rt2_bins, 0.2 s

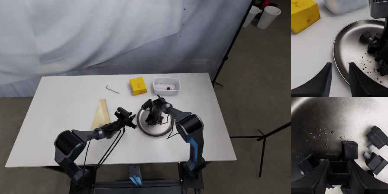R 334 -123 44, 9 9 -99, 65 -76 -1, 26. L 333 19 100, 65 -56 -51, -64 -77 1, 22. Camera -117 -44 1026, 53 -3 -85, -6 -100 0

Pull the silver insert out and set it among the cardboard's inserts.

0 129 128 143 130 128 125 255 130 120 129 124 122 125 201
